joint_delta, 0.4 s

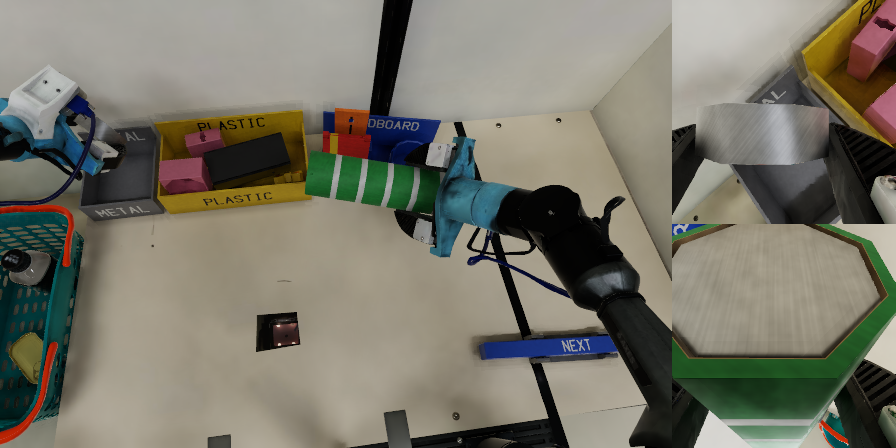R joints -4 86 -58 51 35 58, 409 -203 159, 61 41 -68, -79 26 -56, 68. L joints 8 122 -112 -23 53 63, 573 299 153, 58 -22 -78, -62 -74 -25, 74. Camera 114 -36 706, 41 -7 -91, -13 -99 2

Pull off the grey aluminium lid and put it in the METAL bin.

R500500500500500500461 L511537585459401538460
